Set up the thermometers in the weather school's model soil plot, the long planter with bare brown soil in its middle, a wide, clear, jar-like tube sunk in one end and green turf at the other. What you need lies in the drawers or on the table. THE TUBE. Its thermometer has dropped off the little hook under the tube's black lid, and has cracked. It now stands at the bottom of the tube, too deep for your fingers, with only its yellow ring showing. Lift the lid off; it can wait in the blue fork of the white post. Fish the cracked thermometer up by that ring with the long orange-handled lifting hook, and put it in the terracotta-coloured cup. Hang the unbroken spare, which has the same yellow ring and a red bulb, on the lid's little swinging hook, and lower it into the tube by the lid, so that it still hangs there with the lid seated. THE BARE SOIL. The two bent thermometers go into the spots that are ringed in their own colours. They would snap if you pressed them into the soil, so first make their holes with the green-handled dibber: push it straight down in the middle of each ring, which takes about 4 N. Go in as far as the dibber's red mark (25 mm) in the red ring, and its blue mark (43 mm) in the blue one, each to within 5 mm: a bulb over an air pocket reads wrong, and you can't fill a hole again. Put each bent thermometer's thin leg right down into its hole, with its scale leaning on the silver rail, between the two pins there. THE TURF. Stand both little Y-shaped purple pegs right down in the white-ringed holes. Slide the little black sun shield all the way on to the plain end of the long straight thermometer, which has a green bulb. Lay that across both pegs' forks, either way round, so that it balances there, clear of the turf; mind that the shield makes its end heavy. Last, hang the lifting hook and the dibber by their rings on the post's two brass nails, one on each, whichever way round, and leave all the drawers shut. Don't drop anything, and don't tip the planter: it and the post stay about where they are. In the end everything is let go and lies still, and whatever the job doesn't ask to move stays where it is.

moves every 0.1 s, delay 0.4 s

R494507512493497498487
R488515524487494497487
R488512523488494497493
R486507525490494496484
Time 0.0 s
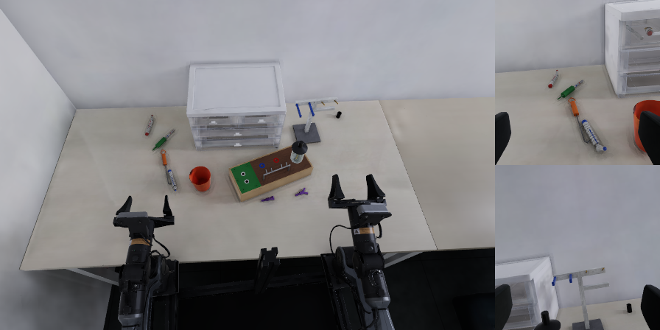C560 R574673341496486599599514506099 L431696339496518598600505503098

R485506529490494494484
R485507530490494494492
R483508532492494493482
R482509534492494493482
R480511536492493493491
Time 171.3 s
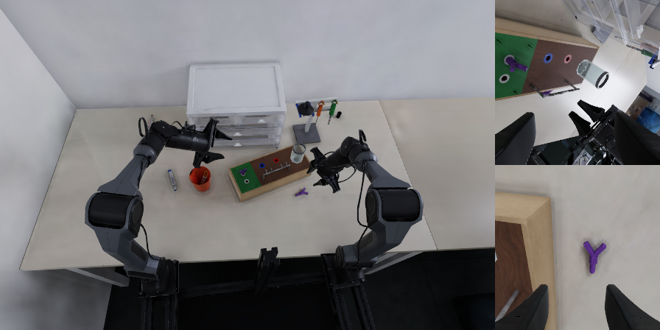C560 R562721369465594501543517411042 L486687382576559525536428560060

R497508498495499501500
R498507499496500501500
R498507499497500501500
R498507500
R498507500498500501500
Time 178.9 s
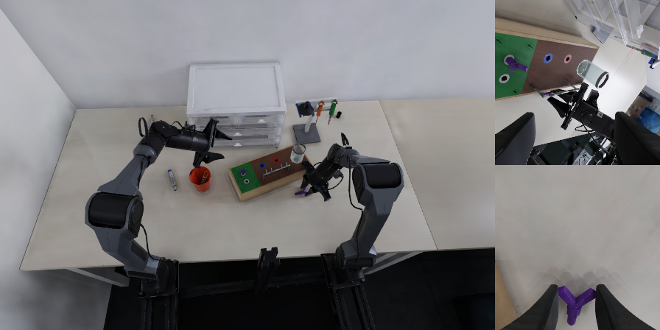C560 R559740366465592485543502410027 L486687382576559525536428560060

R482483497523487500500
R482483497523486500500
R482483497523486499500
R482483498522486499500
R482482498522486498500
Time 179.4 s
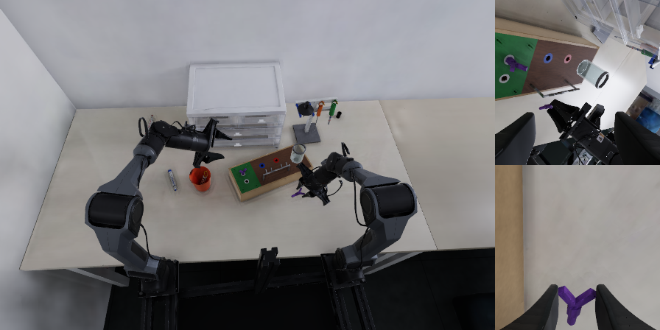C560 R552731361466594501557522421027 L486687382576559525536428560060

R482482498522486498500
R482482497522486498500
R482482497522485499500
R482481497522485499500
R481480497523485498500
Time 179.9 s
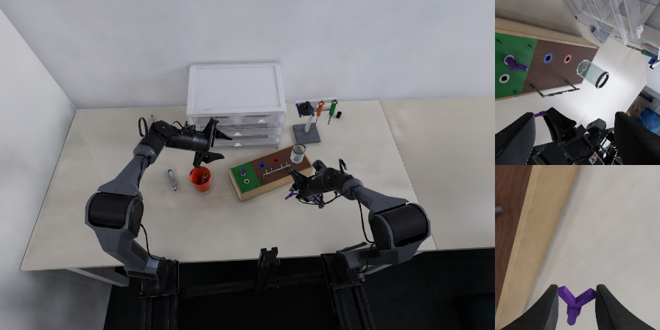C560 R544726358464591520571541443027 L486687382576559525536428560060

R481480497523486498500
R481480497522486498500
R481480497522486497500
R480480498522486497500
R479480500523486496500
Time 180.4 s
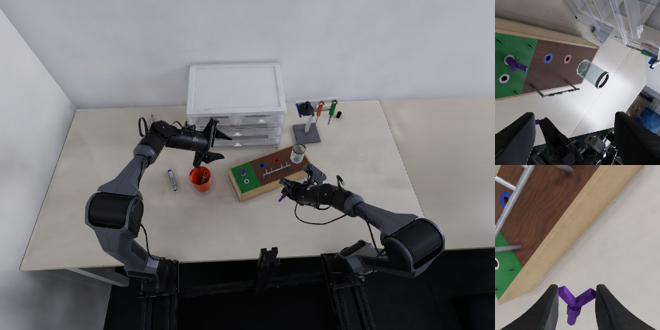C560 R536720354459584536581552472027 L486687382576559525536428560060

R478480503523486495500
R478480504524487493500
R478482507523489492500
R479486510523491490500
R478487514522493489500
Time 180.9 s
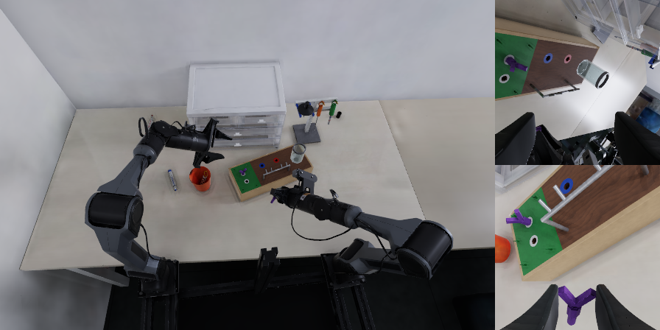C560 R527715351452574548585553504027 L486687382576559525536428560060

R477486519523494488500
R476486522523496488500
R477487524523498487500
R478488525522500486500
R479488525522501486500
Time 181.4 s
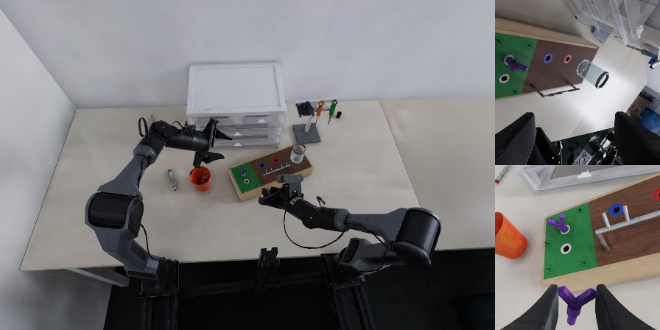C560 R518712352452564560588536531027 L486687382576559525536428560060

R480489525521502486500
R482489523519503487500
R487489517515503491500
R490493513512503493500
R493497511510502495500
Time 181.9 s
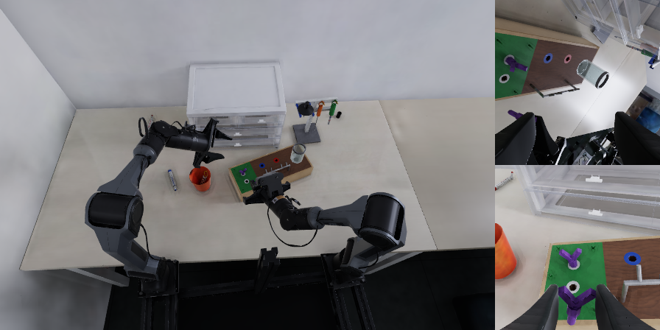C560 R508711359462553576591508540027 L486687382576559525536428560060

R493498510509502496500
R495498507507501498500
R495498504505500500500
R496498503503500501500
R496499502503499502500
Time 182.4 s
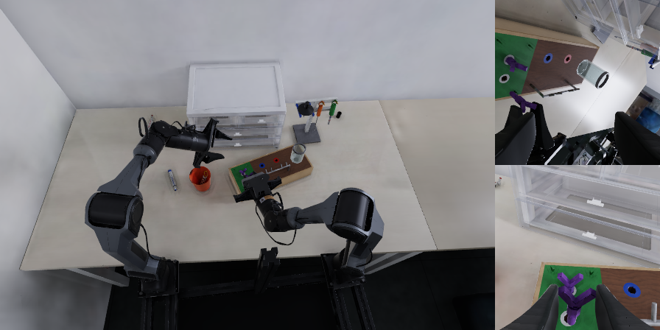C560 R502713364471545585592488537027 L486687382576559525536428560060

R496497502503499502500
R496495502503499502500
R497493502503499502500
R497492501503499502500
R497491501503499502500
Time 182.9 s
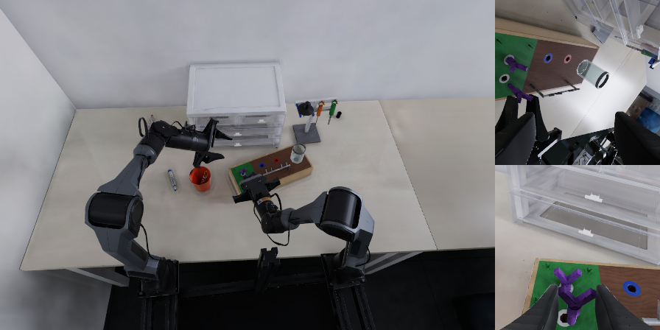C560 R502716365474543586592485536027 L486687382576559525536428560060

R497492501502499502500
R497492501502499501500
R497492501502499501500
R497492501502499501500
R497492501502499502500
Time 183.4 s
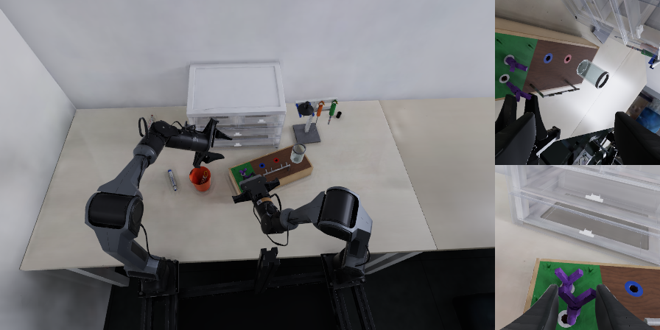C560 R502717366473542587592485536027 L486687382576559525536428560060

R497492501502499502500
R497492501502499502500
R497492501
R497492501502499501500
R496492501503498502500
R495492502504498502500
R496492502504498502500
R497493502503498501500
R497494501503499501500
R498496501502499501500
R498498501
R498498501502499502500
R498496501503499502500
R498494501503499502500
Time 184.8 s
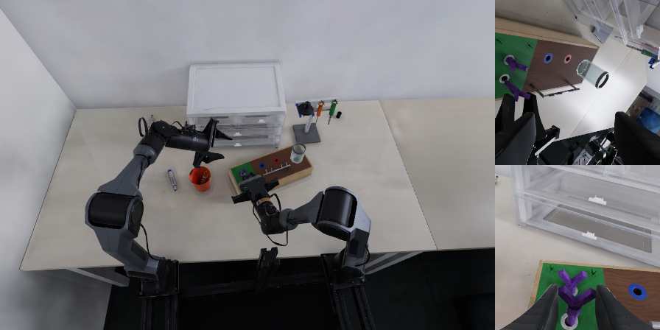C560 R501717366472541587592485537027 L486687382576559525536428560060

R498494500
R499494500
R499494500
R499494501
R499494501
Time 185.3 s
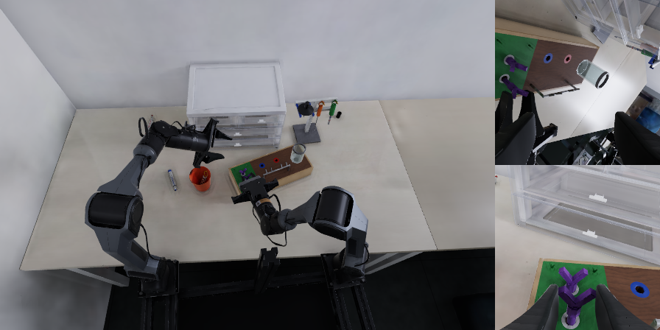C560 R501718366472541587592486536027 L486687382576559525536428560060

R499494501
R499494500
R498494500
R499494500
R499494501
R499494501
R499492500
R499490500
R499489500
R499487501
R499488501
R499489500
R499492500
R499495501
R499496501
R498498501
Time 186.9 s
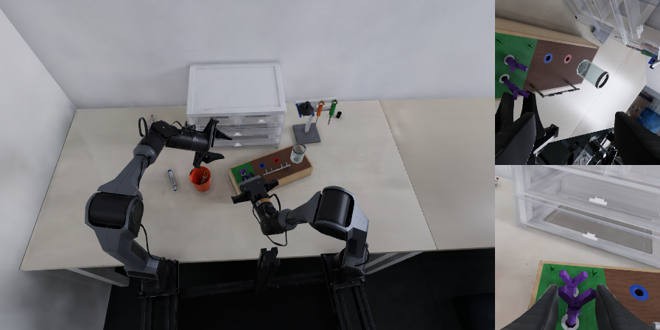C560 R501717366472540587592485537027 L486687382576559525536428560060

R498497501
R498496501
R498494501
R498494501
R498494501
R498494501
R499494501
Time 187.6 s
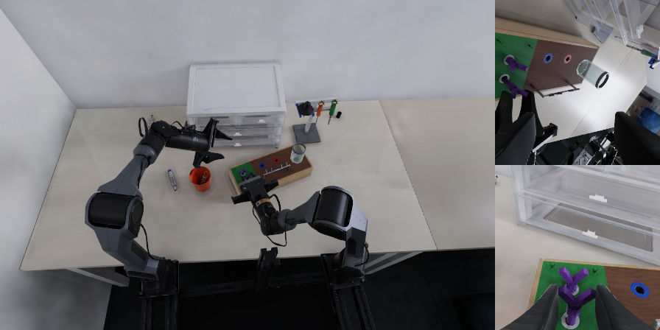C560 R501718366472540587592485536027 L486687382576559525536428560060

R500495501
R500496501
R501496501
R501497501
R501496501
R501496501
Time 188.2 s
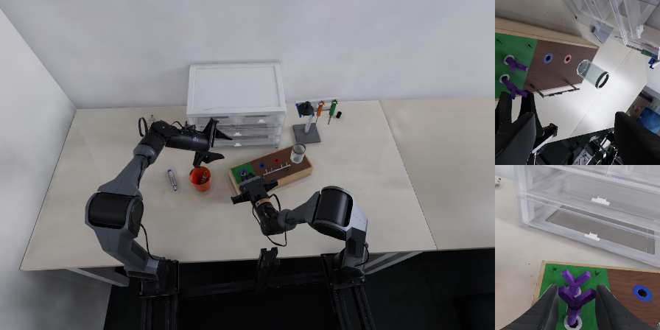C560 R500718366471539587592485537027 L486687382576559525536428560060

R501497501
R501497501
R501497501
R501497501
R501497501
R502497502
R503497502
R503497502
R502497501
R501498500
R500498500
R500498500
R500498500
R500498500
R500498500
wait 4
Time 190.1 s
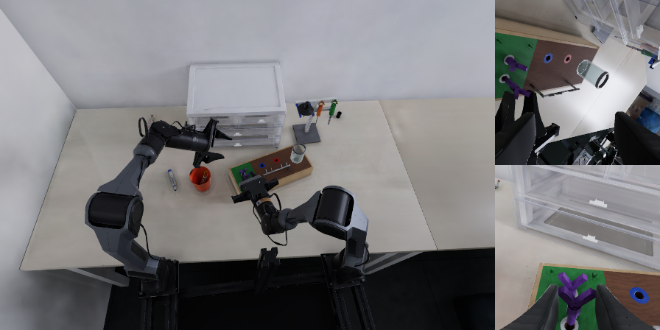C560 R501717366471539587592486537027 L486687382576559525536428560060

hold
R500503499
R500504498
R500506498
R500507499
R499509499
R499511499
R499512499
R499513499
